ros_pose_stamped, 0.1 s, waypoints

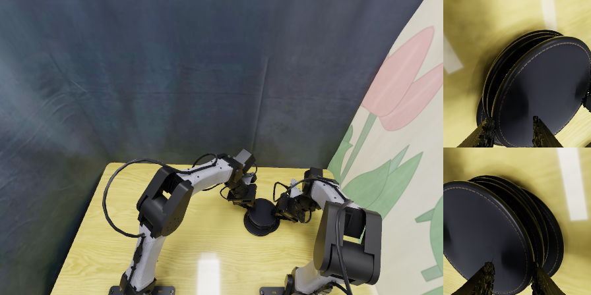R 259 -214 51, 14 46 -87, -27 -83 -49, 30. L 289 -120 57, -14 -46 -88, -23 -85 48, 30. Camera -116 -5 816, 68 -1 -74, 0 -100 1
right_pose: {position: {x: 0.2586, y: -0.2141, z: 0.0514}, orientation: {x: -0.957, y: 0.148, z: -0.036, w: 0.248}}
right_gripper: {position: 0.0305}
left_pose: {position: {x: 0.2888, y: -0.1197, z: 0.0566}, orientation: {x: 0.960, y: -0.132, z: -0.039, w: 0.243}}
left_gripper: {position: 0.0301}

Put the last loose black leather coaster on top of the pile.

right_pose: {position: {x: 0.2606, y: -0.2072, z: 0.0589}, orientation: {x: -0.952, y: 0.142, z: -0.040, w: 0.269}}
right_gripper: {position: 0.0308}
left_pose: {position: {x: 0.2831, y: -0.1280, z: 0.0617}, orientation: {x: 0.954, y: -0.141, z: -0.046, w: 0.261}}
left_gripper: {position: 0.0296}
